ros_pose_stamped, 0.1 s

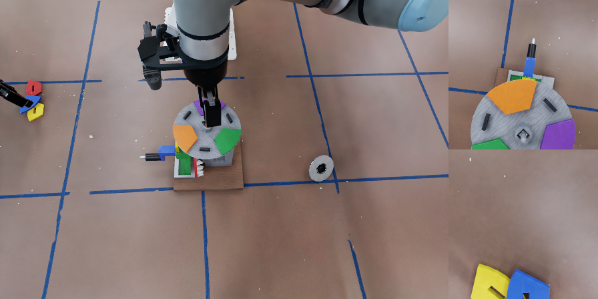R 289 -564 40, -20 17 -96, -64 -76 0, 86. L 527 5 302, 0 1 -100, -99 -13 0, 87. Camera 863 -5 804, -43 7 -90, 7 100 4
right_pose: {position: {x: 0.2895, y: -0.5636, z: 0.0402}, orientation: {x: -0.931, y: 0.340, z: 0.126, w: 0.044}}
right_gripper: {position: 0.0861}
left_pose: {position: {x: 0.5270, y: 0.0053, z: 0.3017}, orientation: {x: -0.751, y: 0.661, z: 0.004, w: 0.005}}
left_gripper: {position: 0.0875}

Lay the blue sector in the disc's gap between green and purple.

right_pose: {position: {x: 0.2837, y: -0.5584, z: 0.0186}, orientation: {x: -0.931, y: 0.341, z: 0.126, w: 0.045}}
right_gripper: {position: 0.0867}
left_gripper: {position: 0.0874}
